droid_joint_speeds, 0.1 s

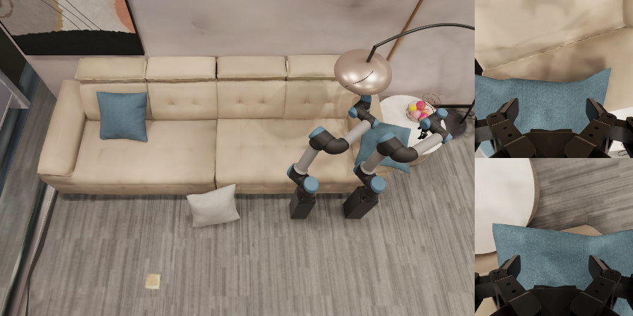R joints -239 -85 91 -94 -87 45, 390 -615 733, 2 7 -100, -97 24 0, 85. L joints -229 -69 76 -104 -102 -123, 504 -198 736, -7 -23 -97, 96 -29 0, 85. Camera -959 813 2968, 46 0 -89, -1 -100 0

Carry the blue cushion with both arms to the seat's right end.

[-0.06, 0.23, 0.19, -0.41, 0.00, -0.06, 0.00, -0.01, 0.15, 0.23, -0.29, 0.12, -0.01, 0.00]
